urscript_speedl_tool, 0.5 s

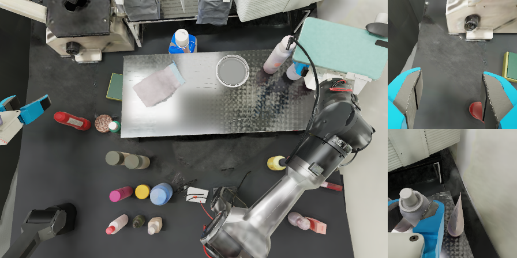R 291 578 275, 23 67 70, 95 0 -31, 43. L -486 677 191, -6 71 71, 100 0 9, 79. Camera 855, -1 99 15, 100 1 0

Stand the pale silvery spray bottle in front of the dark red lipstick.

speedl(in_tool([-0.012, 0.004, -0.016, -0.02, -0.01, 0.03]), a=5) # right
rq_move(203) # right
speedl(in_tool([0.000, 0.000, 0.000, 0.00, 0.00, 0.00]), a=5) # left
rq_move(125) # left
